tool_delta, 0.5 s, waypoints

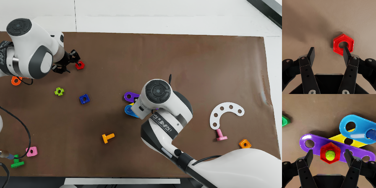R 53 712 70, 0 100 0, -100 0 -2, 74. L -350 720 258, 0 100 0, 74 0 67, 59. Camera 760, 2 99 15, 100 -2 0

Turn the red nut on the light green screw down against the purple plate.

R500500499500500501460 L500500500500500500499
